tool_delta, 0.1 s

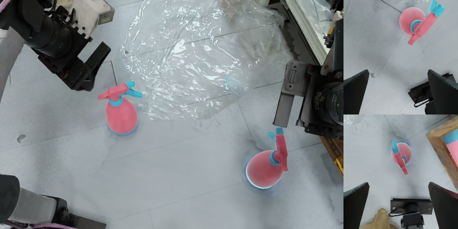R 231 517 217, 11 88 46, 97 1 -24, 87. L -195 575 353, 29 92 27, 71 -2 -71, 87. Camera 839, 0 91 41, 100 0 0

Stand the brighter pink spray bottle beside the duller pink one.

L512524533480507542500
